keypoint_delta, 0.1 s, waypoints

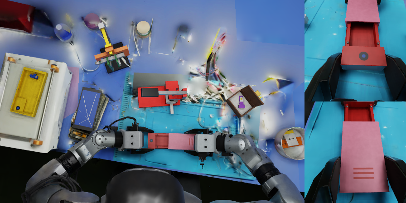R 118 851 -11, -79 62 3, 4 1 100, 50. L 0 860 -7, 88 48 -3, -3 -2 -100, 50. Camera 873, 1 99 14, 100 -1 0

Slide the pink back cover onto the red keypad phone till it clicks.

R486501500501501516500501484 L500500500500500515500500483
